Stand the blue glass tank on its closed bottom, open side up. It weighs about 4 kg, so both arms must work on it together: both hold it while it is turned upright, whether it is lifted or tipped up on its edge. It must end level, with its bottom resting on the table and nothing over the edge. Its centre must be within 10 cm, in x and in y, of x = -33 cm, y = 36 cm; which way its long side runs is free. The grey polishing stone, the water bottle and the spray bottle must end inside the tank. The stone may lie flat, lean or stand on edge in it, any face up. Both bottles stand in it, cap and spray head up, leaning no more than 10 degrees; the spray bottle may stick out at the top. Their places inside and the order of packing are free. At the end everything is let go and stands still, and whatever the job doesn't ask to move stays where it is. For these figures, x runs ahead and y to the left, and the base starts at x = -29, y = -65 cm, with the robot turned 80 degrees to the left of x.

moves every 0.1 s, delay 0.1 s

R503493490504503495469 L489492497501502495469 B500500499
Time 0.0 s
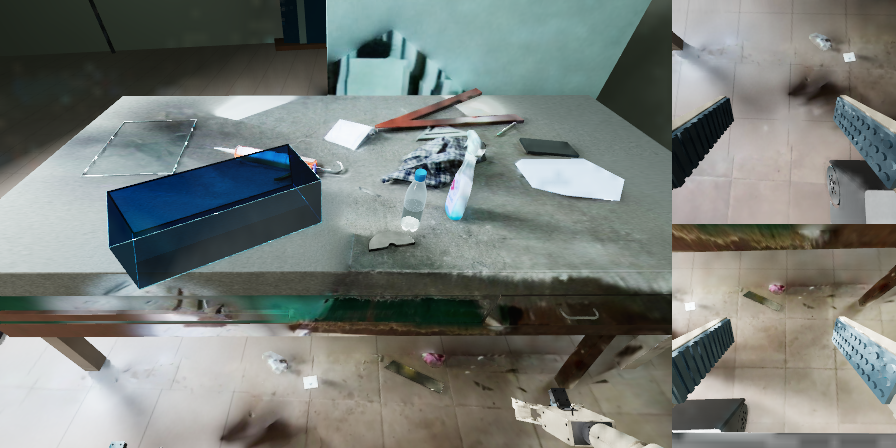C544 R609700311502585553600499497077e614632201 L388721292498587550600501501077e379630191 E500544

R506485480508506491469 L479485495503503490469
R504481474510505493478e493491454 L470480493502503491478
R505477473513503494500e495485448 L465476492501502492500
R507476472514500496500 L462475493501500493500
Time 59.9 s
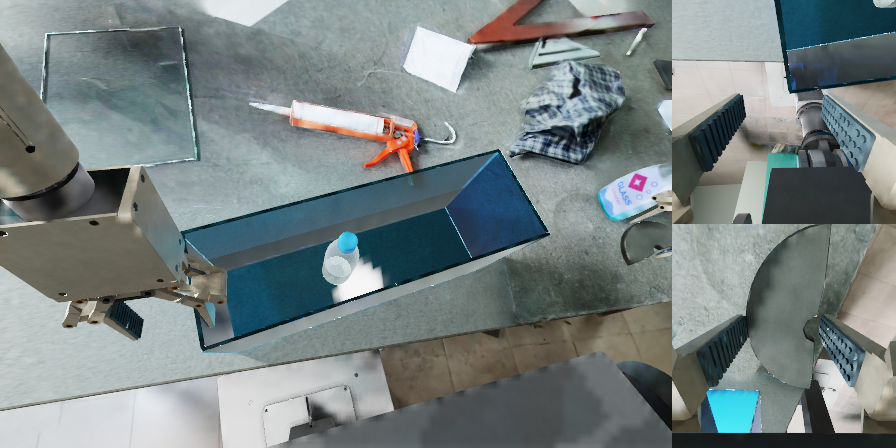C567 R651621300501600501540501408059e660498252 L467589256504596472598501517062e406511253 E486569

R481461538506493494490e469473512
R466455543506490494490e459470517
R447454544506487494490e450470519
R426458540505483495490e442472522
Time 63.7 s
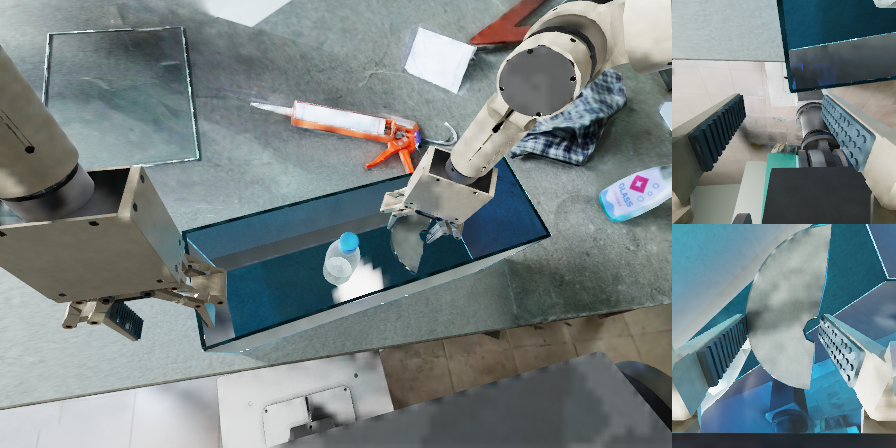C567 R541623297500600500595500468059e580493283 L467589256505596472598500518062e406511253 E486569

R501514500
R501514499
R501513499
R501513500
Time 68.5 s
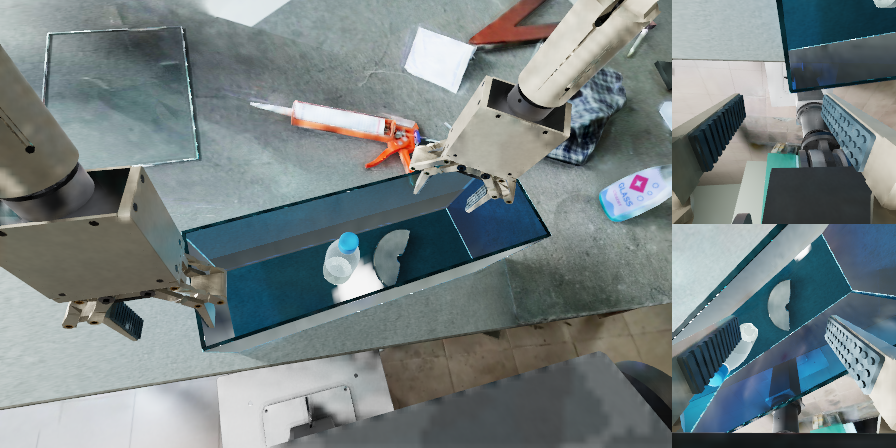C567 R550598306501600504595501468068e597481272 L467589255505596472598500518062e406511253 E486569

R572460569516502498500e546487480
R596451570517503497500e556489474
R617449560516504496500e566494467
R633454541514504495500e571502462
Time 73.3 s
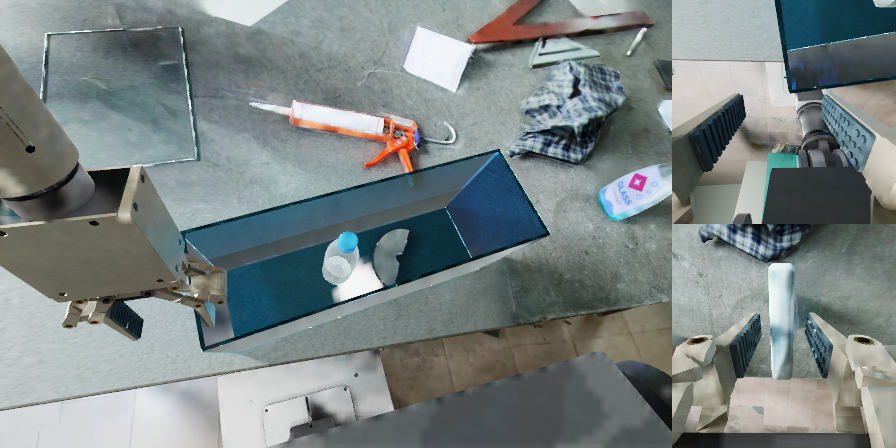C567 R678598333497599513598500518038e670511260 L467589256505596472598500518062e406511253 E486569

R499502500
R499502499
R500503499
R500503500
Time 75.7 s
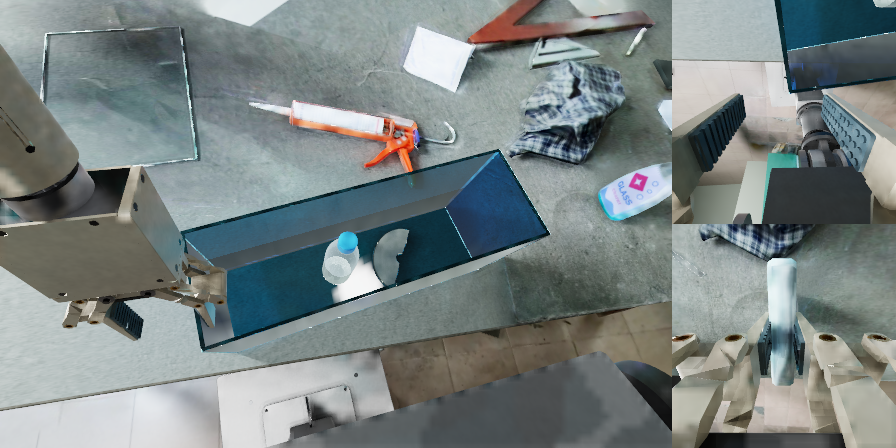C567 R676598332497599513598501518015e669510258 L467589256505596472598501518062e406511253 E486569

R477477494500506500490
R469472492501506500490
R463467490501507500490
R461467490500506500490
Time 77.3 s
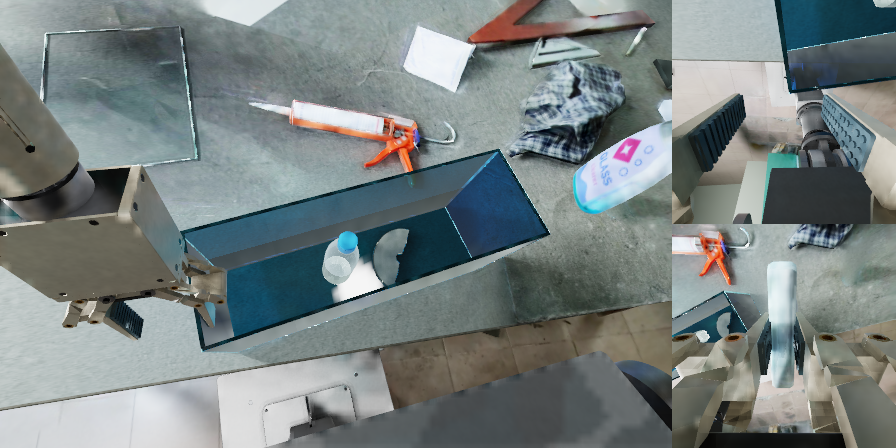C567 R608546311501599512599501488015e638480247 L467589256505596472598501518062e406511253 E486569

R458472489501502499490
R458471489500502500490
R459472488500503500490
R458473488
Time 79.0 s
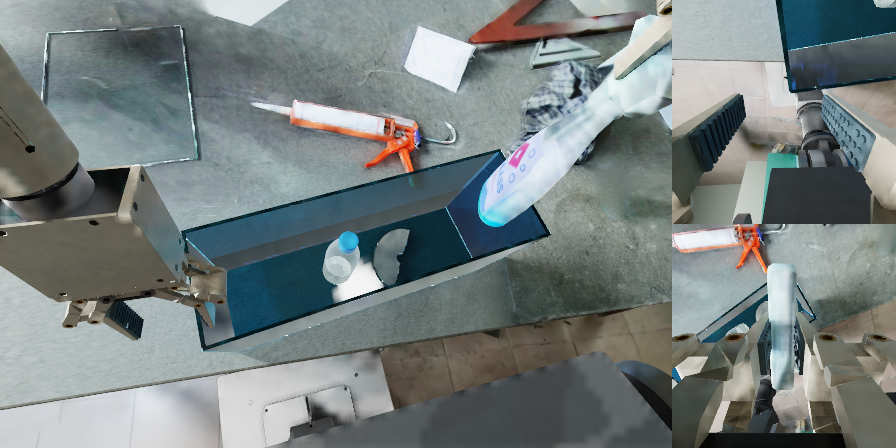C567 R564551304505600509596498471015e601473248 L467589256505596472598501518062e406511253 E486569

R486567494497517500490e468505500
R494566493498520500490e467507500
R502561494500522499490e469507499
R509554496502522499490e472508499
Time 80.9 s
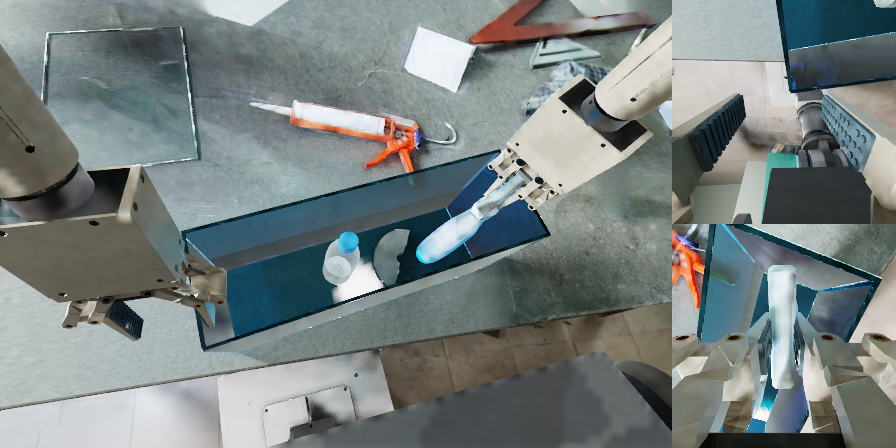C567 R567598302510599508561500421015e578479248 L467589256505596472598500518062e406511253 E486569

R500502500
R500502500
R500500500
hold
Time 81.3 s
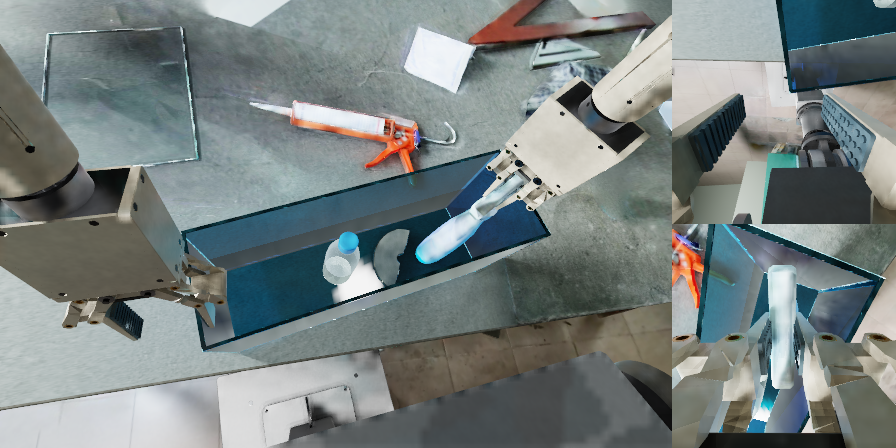C567 R567599302510599508561501421015e578479248 L467589256505596472598501518062e406511253 E486569

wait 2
R500500500500500500529
R500500500500500500529
R500501500500500500522
R500501500500500500505
hold
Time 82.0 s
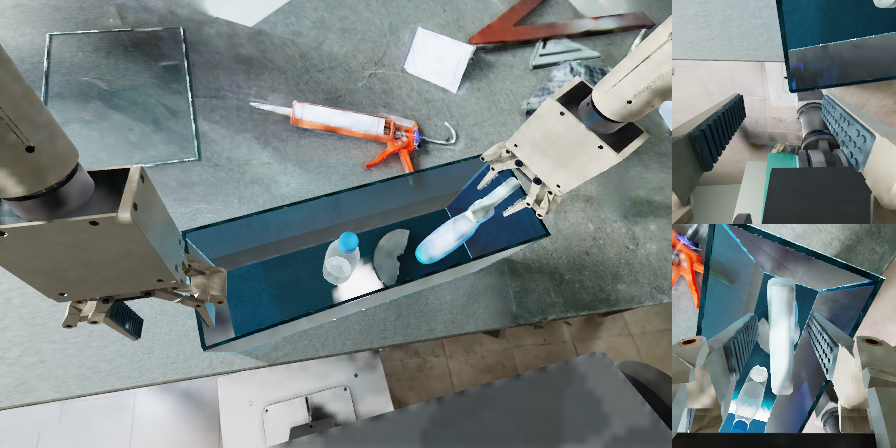C567 R567599302510599508561501421043e578479247 L467589256505596472598501518062e406511253 E486569

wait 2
R500476500
R500453500
R499447502
R499446502
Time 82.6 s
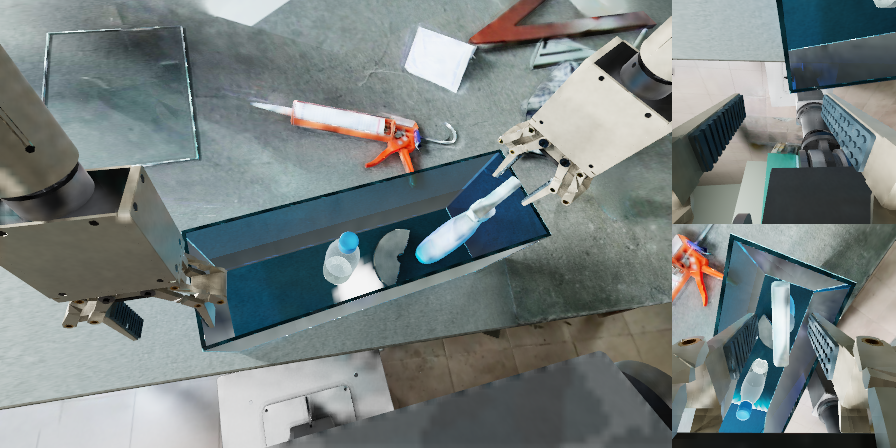C567 R567582301510599507561500421043e580478242 L467589256505596472598501518062e406511253 E486569

R500470503
R500495502
hold
hold
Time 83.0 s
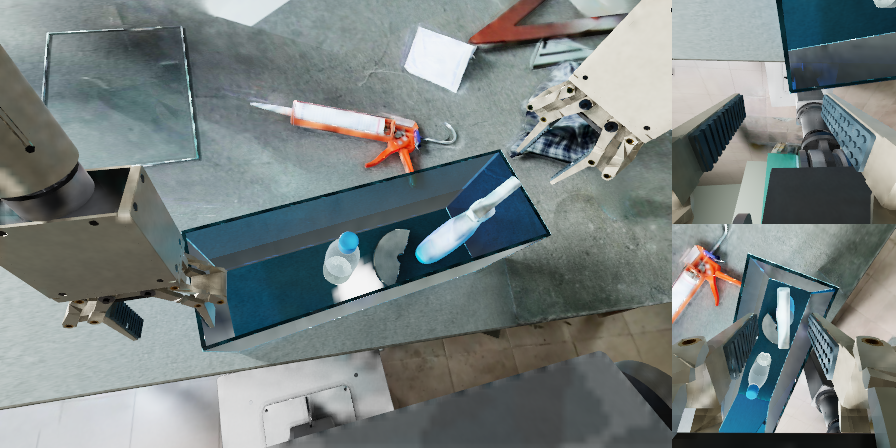C567 R567575302510599508561501421043e582477238 L467589256505596472598501518062e406511253 E486569

hold
hold
hold
hold
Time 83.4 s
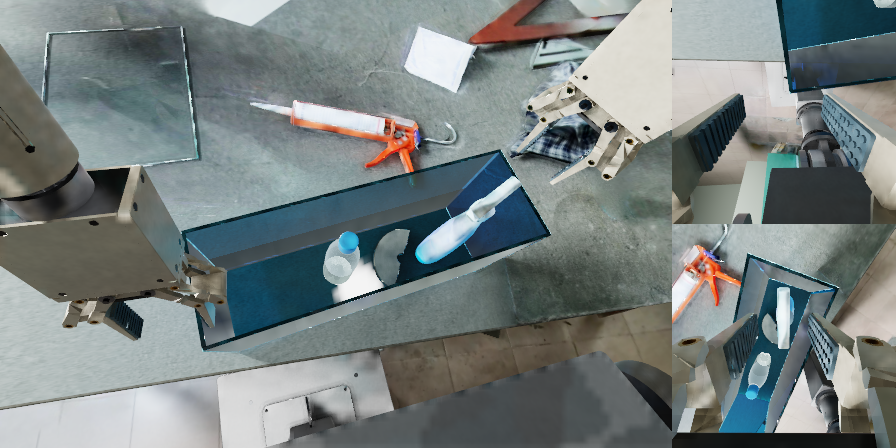C567 R567575302510599508561501421043e582477238 L467589256505596472598501518062e406511253 E486569

hold
hold
hold
hold
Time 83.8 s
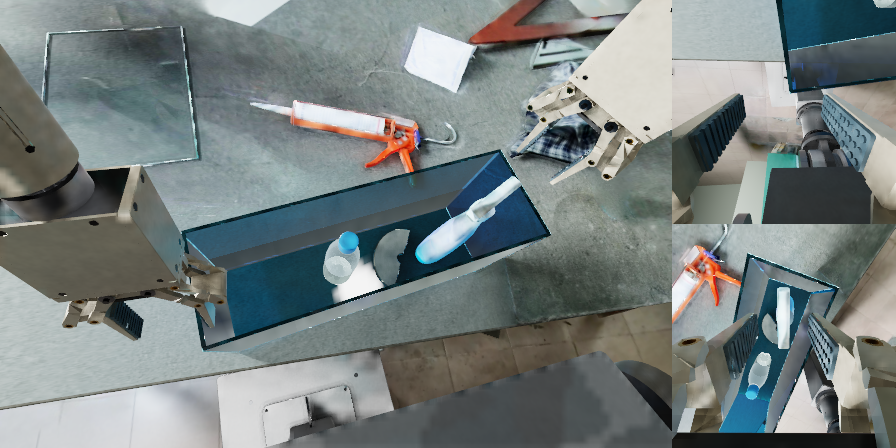C567 R567575302510599508561501421043e582477238 L467589256505596472598501518062e406511253 E486569

hold
hold
hold
hold
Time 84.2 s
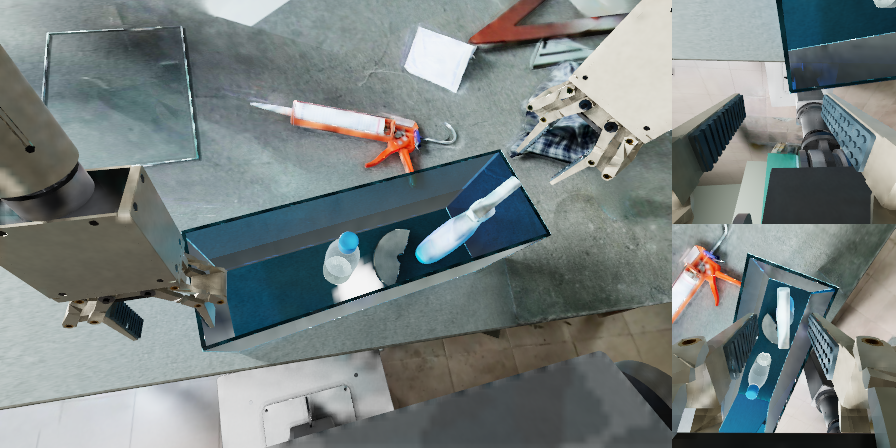C567 R567575302510599508561501421043e582477238 L467589256505596472598501518062e406511253 E486569

done
